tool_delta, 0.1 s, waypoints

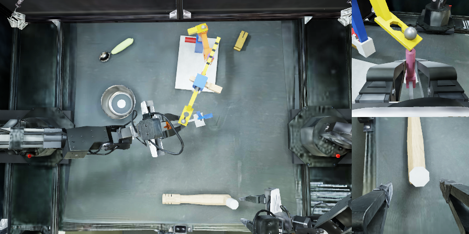R 184 751 -221, -72 70 -1, 0 1 100, 54. L 3 686 40, 92 34 21, 21 2 -98, 9. Camera 855, -2 100 8, 100 2 0

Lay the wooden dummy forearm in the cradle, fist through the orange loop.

R489505537498500501501 L499500500500500500491
